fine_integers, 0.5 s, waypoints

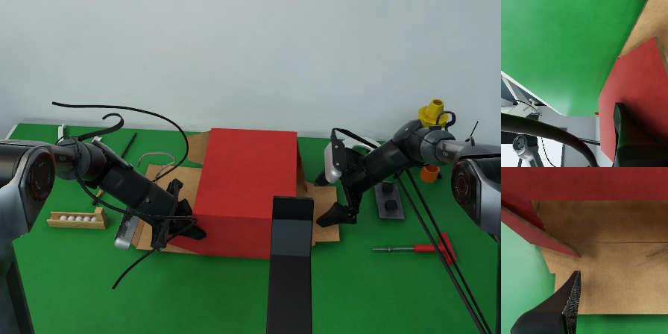R 429 -108 47, 4 64 -77, 100 -2 3, 100. L 312 130 77, -3 -70 -71, 100 -4 -1, 3. Camera -196 11 752, 71 3 -70, 5 -100 0
42875,-10791,4652,-18398,-18187,-6997,9980,31167,13005,7737,18038,17405,-7437,256

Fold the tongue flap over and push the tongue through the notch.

42314,-14909,4149,-19521,-18607,-5747,9980,31353,13291,7572,18028,17485,-7388,0
